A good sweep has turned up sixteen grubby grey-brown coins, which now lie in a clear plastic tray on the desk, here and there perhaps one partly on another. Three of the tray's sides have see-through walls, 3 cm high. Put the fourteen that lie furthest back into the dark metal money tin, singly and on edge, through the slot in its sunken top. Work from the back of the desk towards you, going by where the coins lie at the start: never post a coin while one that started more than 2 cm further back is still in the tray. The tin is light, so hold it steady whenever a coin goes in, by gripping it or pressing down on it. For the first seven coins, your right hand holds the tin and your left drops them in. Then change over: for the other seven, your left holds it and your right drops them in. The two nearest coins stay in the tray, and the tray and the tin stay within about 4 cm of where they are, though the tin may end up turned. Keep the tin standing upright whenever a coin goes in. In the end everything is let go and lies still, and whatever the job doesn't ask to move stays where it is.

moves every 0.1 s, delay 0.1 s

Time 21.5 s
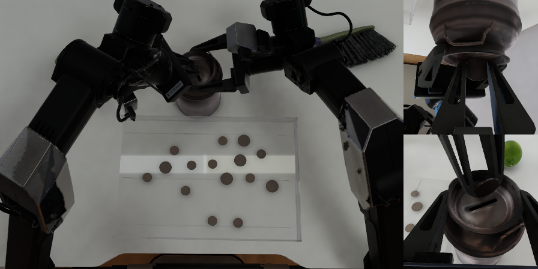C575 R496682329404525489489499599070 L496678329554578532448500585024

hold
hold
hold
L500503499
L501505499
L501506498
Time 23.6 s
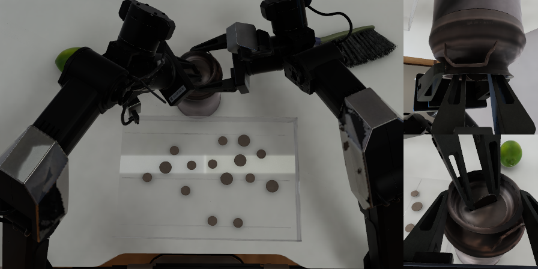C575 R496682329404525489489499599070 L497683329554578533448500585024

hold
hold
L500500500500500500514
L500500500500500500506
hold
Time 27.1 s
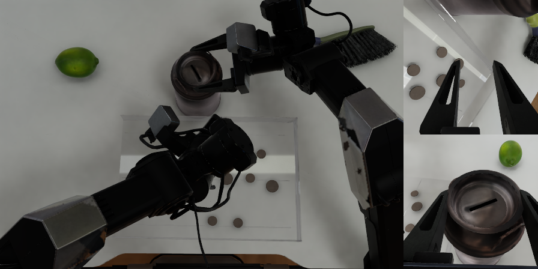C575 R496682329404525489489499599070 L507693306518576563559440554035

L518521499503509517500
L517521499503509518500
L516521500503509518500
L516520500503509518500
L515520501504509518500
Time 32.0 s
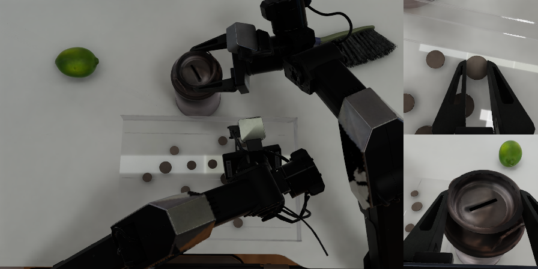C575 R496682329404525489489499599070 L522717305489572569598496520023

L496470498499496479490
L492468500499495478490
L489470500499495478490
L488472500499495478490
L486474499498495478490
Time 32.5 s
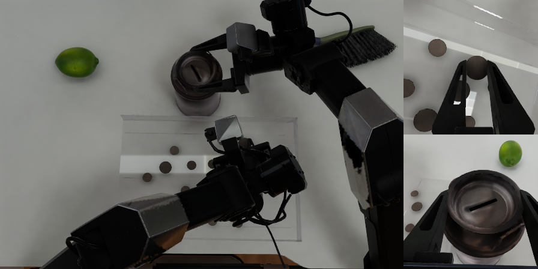C575 R496682329404525489489499599070 L520712303509576564590466527023

L485475499498495478490
L483476500498495478490
L483477500498495478490
L483478501497495478490
L483479502497495479490
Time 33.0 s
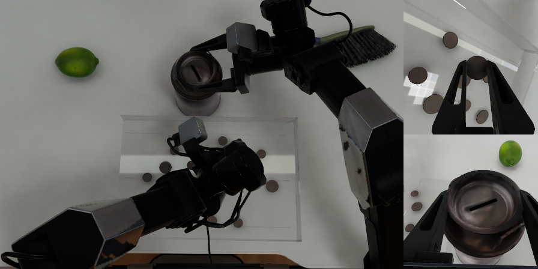C575 R496682329404525489489499599070 L514707301532574559572440536023

L482479504497495479490
L482479504497495479490
L482478506497494480490
L482477507497494480490
L483476509496494480490
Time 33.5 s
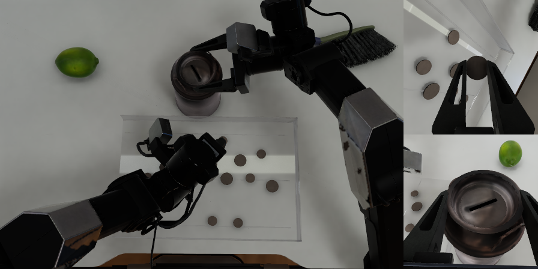C575 R496682329404525489489499599070 L509703301549566556549425546023

L482476509495493481490
L481473510494492481490
L480472510493492482490
L480469511492492484490
L480468511491491486490
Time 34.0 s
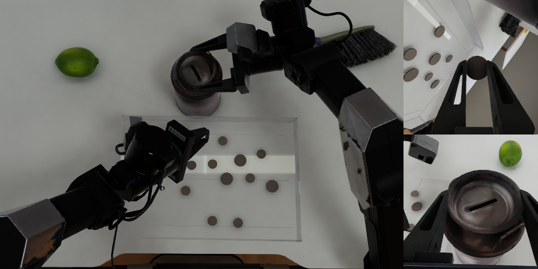C575 R496682329404525489489499599070 L501696303563557553519423561023

L482467512489490488490
L485465514489490489490
L489465516488489490490
L490467517487489492490
L494469519487489493490
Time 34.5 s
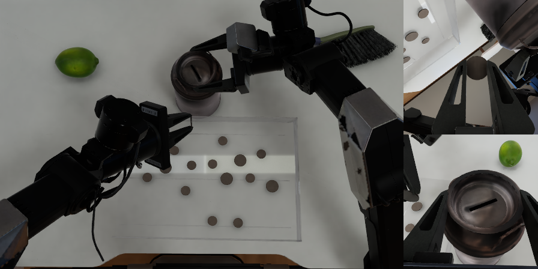C575 R496682329404525489489499599070 L494684308565559547493442581023

L496472521487488494490
L499477523487489496490
L500480524486489496490
L501484524485488496490
L501488524485488497490
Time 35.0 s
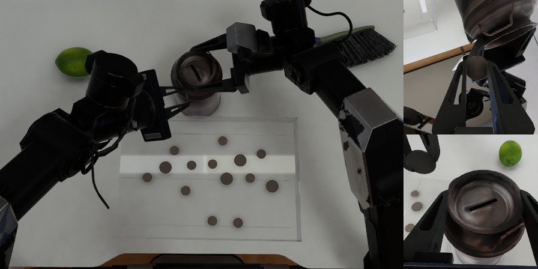C575 R496682329404525489489499599070 L493674316562566543472468590023

L501493523486488498490
L500496523485488499490
L501503521485488499490
L501508521485487499490
L503514516489491501490
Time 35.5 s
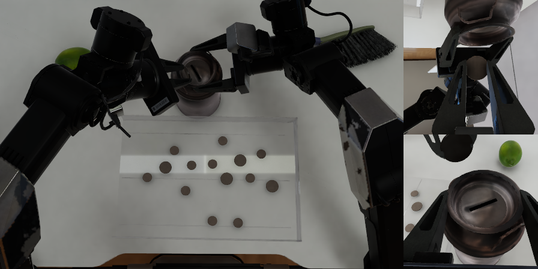C575 R496682329404525489489499599070 L493671323558573537454492589023

L504515513495496502490
L503513508497497502490
L502508506498497501490
L502503505
L502502504
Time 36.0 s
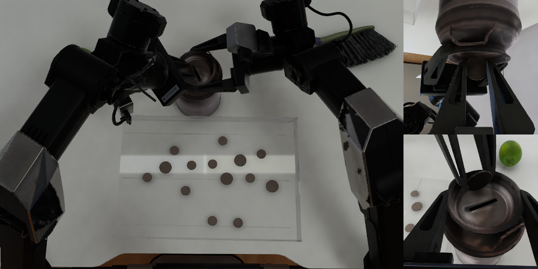C575 R496682329404525489489499599070 L495678327554578532449501586023

L502502503
L502503503501499500490
hold
L499497502
L499496502
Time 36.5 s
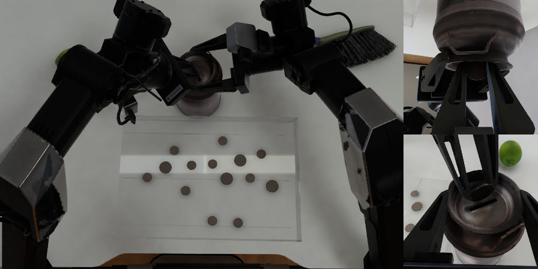C575 R496682329404525489489499599070 L496680328555578532449501586023

L499496501
L499495501
L498495501
L499495501
L499496501
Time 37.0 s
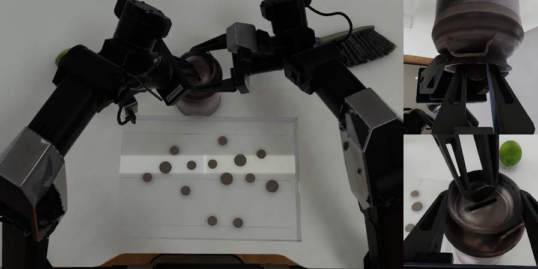C575 R496682329404525489489499599070 L496681328554578532448501586023

L500498501
hold
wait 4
L501502500
L502505501
L503506501
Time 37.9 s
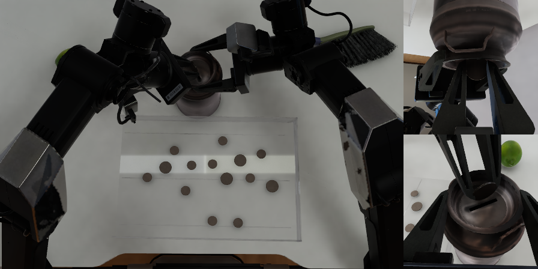C575 R496682329404525489489499599070 L496680328554577534448500585023

L502507500
L501507499
L500507499
L500505499
L501502499
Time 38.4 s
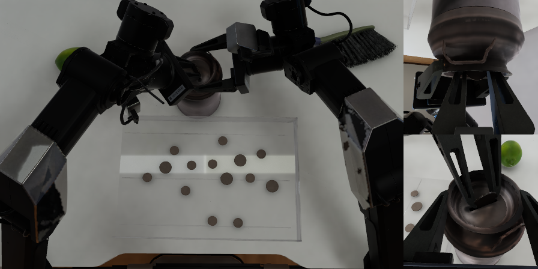C575 R496682329404525489489499599070 L497682329554577533448500585023

hold
hold
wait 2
L500501499499500501514
L500501500499500501507
hold
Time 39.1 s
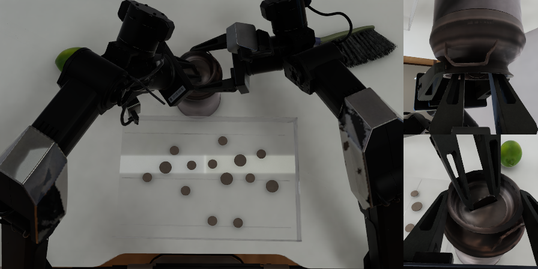C575 R496682329404525489489499599070 L497682328554577533448500585032

L500503500
L499502500
hold
hold
L498495499
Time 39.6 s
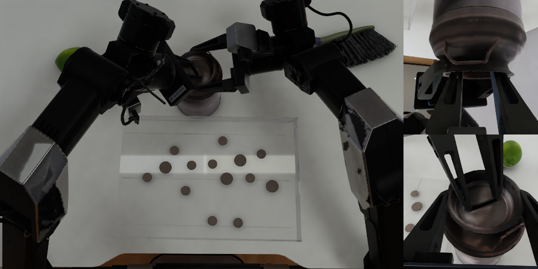C575 R496682329404525489489499599070 L497682329554577533448500585029

L497490498500500500500
L493483495502506499500
L489478493504511499500
L486482491505514500500
L487485490506517501500
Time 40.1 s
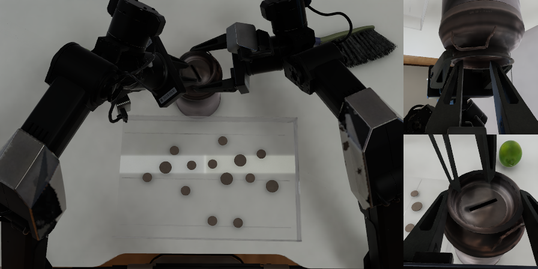C575 R496682329404525489489499599070 L494677325557577527461496592029

L488490489505518501500
L489492491506517501500
L491495492507516501500
L493496491508516500500
L495496491510516500500
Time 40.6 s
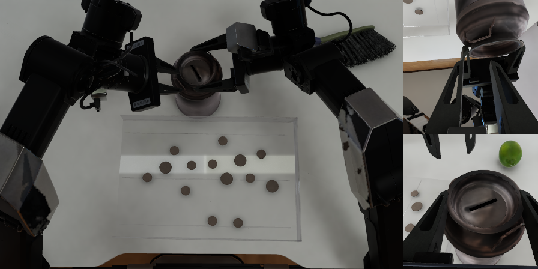C575 R496682329404525489489499599070 L490674320562576517493484598029

L496495492511515500500
L500495492514513501500
L501498493516511501500
L503501490517508502500
L504501488517506502500
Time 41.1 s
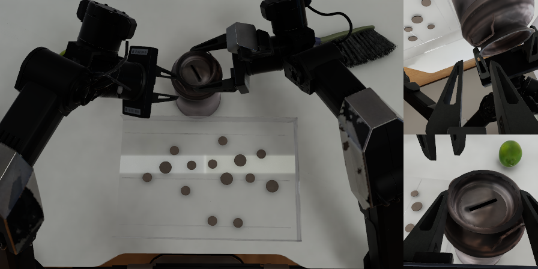C575 R496682329404525489489499599070 L490676318563575521515462591029

L504502483517505502500
L502504482517504501500
L501507479516502502500
L500509477516500503500
L501513474516498505500
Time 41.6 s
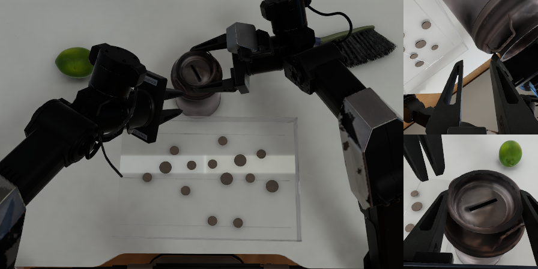C575 R496682329404525489489499599070 L491683312558571539521440577029

L501517471515497507500
L507517477510497512500
L513515485505497516500
L520512494501498518500
L523515498498500519500
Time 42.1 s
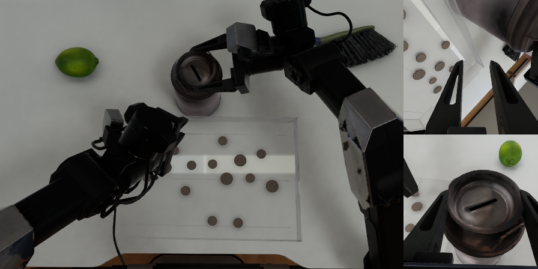C575 R496682329404525489489499599070 L494690304537576554531435569029

L522515500498501520500
L520516499498501521500
L519516498498502521500
L518516498498503521500
L514517497499504521500
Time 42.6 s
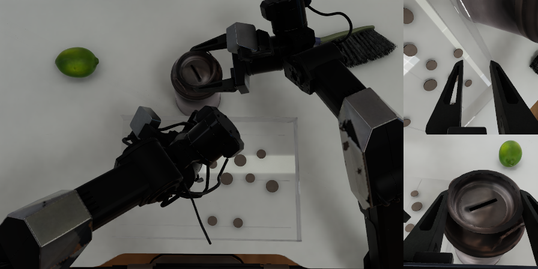C575 R496682329404525489489499599070 L500693304509585552552451570029

L512518496499505521500
L510518495500506520500
L510517496501507520500
L508518496501509520500
L509519497501510519500
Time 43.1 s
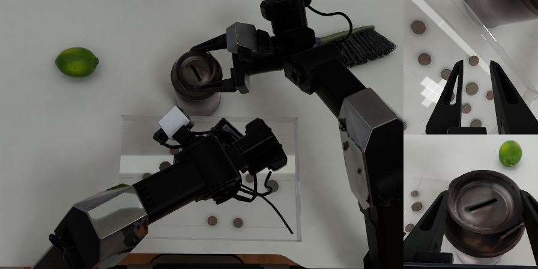C575 R496682329404525489489499599070 L503697302486583554572471563029

L509521498501510518500
L510522500502511517500
L511525504503513516500
L511524505502512514500
L507517503501508509500
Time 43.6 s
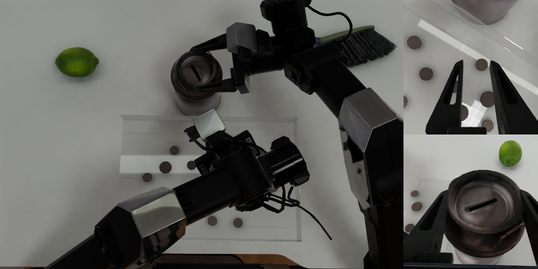C575 R496682329404525489489499599070 L507705303475575562588491546029

L506515503501505506500
L505513503501505504500
L505512503501505504500
L503509502501504503500
L503507502501503502500
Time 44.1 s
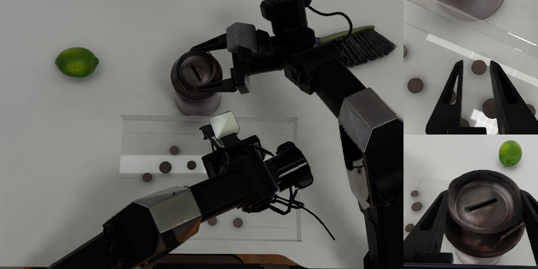C575 R496682329404525489489499599070 L510711305475572565592498538029

L502507501
L501507501500501501500
L501507501500502501500
L500505500
hold
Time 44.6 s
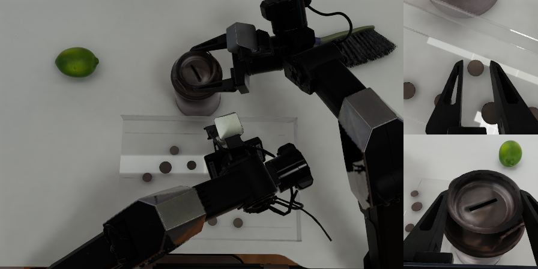C575 R496682329404525489489499599070 L510714306475571566593500536029

hold
L501498501
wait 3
L500502500
L501505500
L500507500
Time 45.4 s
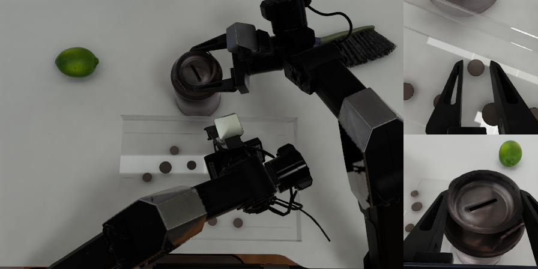C575 R496682329404525489489499599070 L511715306476571566593499536029

L500509500
L499509500
L500506500
L499503499
hold
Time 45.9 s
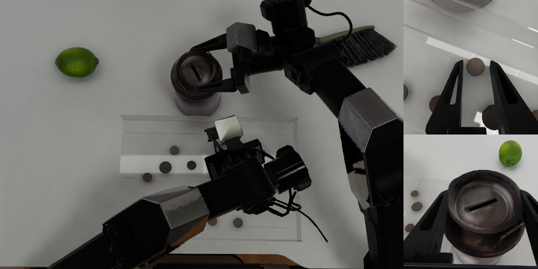C575 R496682329404525489489499599070 L511717306476571566594499535029

hold
hold
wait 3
L500501500500500500481
L500500500500500500481
L501500500500500500489
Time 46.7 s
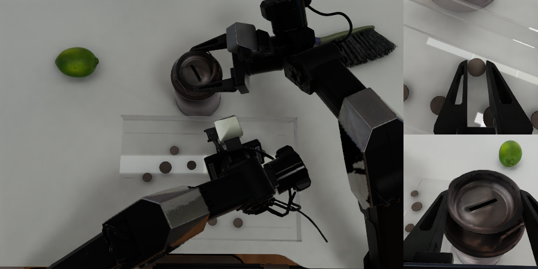C575 R496682329404525489489499599070 L510717306475571566593499535018

L500500500500500500493
L500501500500500500493
L501500500500500500493
L501494500500499499490
L500489499
L500480497502495493490
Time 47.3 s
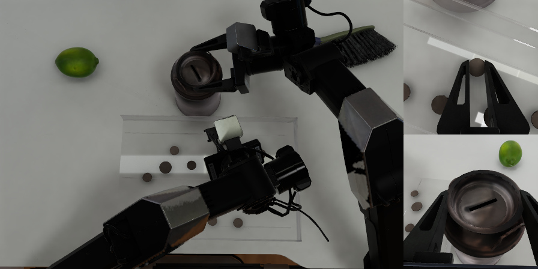C575 R496682329404525489489499599070 L510716306475571566593500536018

L499474494504491487490
L498472493503490483490
L496472493502490482490
L492475496500490482490
L490476497499490482490
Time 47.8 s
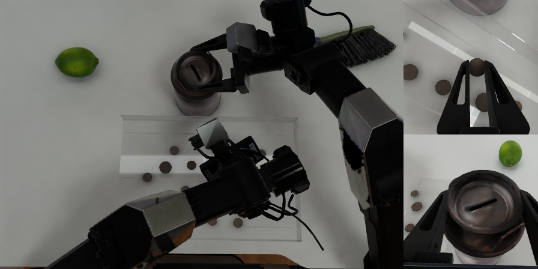C575 R496682329404525489489499599070 L509708302482575564583477551018

L487475501496489482490
L486474504494490482490
L484473507493491482490
L484473508492491482490
L484471509492492482490
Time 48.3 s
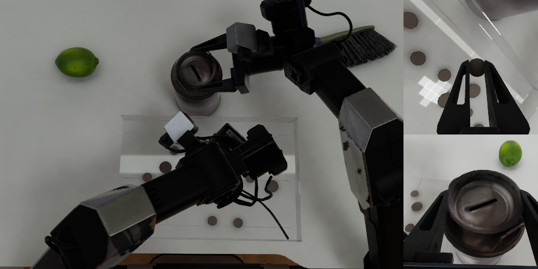C575 R496682329404525489489499599070 L504701302494585553566464566018

L485470509492492482490
L485470509493491482490
L485471509494491482490
L486472508494490482490
L486473508494489482490
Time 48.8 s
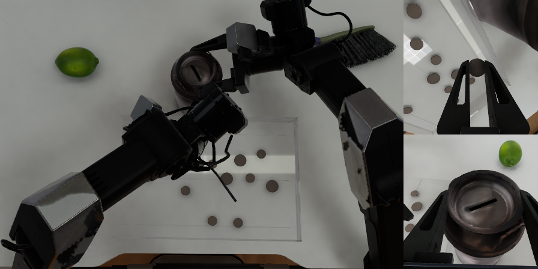C575 R496682329404525489489499599070 L499691305514591539544459580018

L488475508494489484490
L488476509495488484490
L491478510495488484490
L491480510495487485490
L492482511495486486490
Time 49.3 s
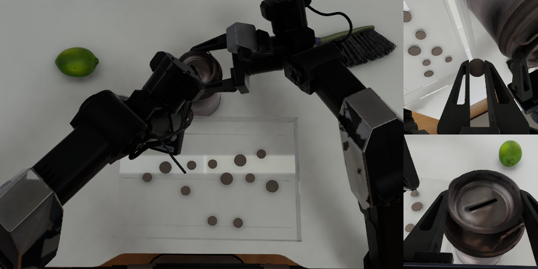C575 R496682329404525489489499599070 L494682308534589532512462592018

L494482512495486486490
L496483514495486486490
L497485515494486486490
L498488517494486487490
L498489519494485488490
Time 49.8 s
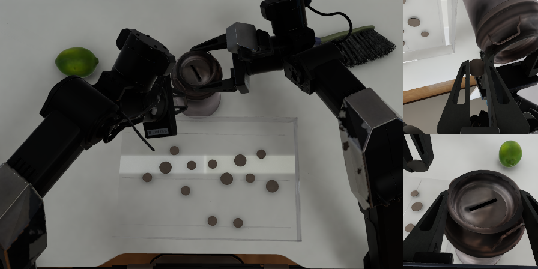C575 R496682329404525489489499599070 L492675314547582532481474595018

L499493520493485489490
L500495521492485490490
L502501522491485490490
L504505522491486491490
L502506516494492495490
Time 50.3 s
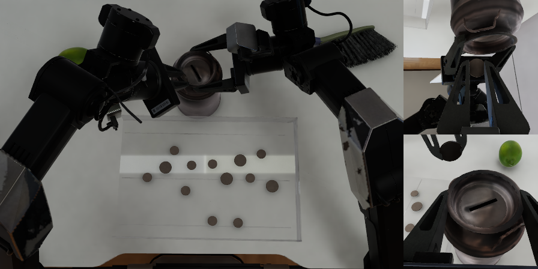C575 R496682329404525489489499599070 L493673323554577534453494588018

L503509511497496498490
L504511508498497499490
L504509507498497499490
L503509505
L503507505499499500490
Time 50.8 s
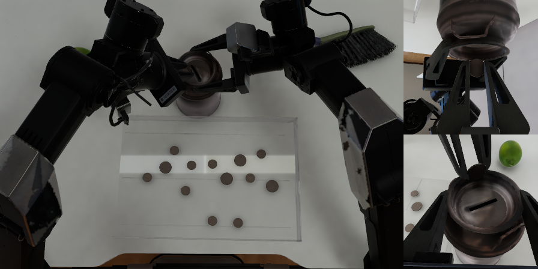C575 R496682329404525489489499599070 L494677326554577533449499586018

L503506504
L503507503
L504506503
L502505501
L502502501
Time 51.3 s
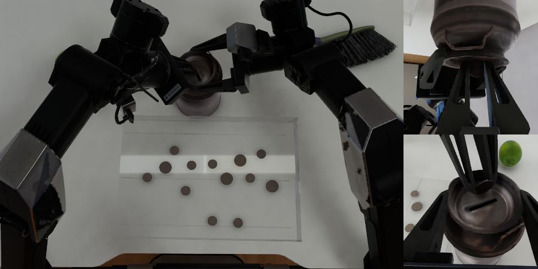C575 R496682329404525489489499599070 L495679328554577533448500586018

L501500500
hold
hold
hold
L501502500
L502505501
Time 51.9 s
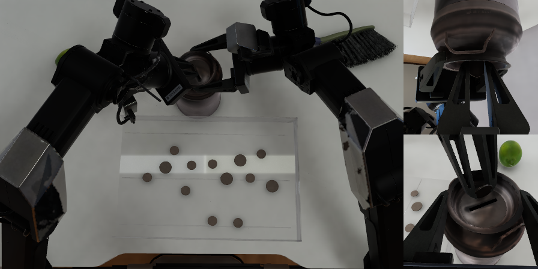C575 R496682329404525489489499599070 L496680328554577533448500586018

L503507500
L502505500
L501504500
L500505500
L500505500
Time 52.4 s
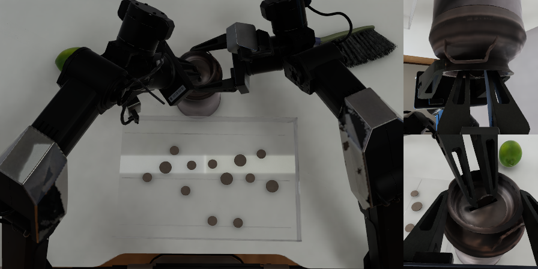C575 R496682329404525489489499599070 L497683329554577533448500586018

L499504500
L499503499
L499502499
hold
hold
